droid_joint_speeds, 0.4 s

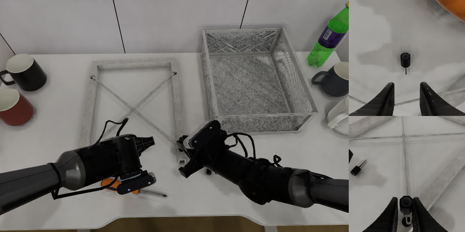R joints 43 91 -33 3 -25 -4, 294 -29 90, 63 60 -50, 69 -73 0, 12. L joints -53 95 -56 40 50 87, 292 126 65, 47 17 -87, -31 95 1, 25. Camera 20 4 643, 54 -1 -84, -3 -100 0

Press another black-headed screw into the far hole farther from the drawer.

[-0.04, 0.06, 0.01, -0.09, -0.07, 0.06, 1.00, 0.00, 0.00, 0.00, 0.00, 0.00, 0.00, 0.74]
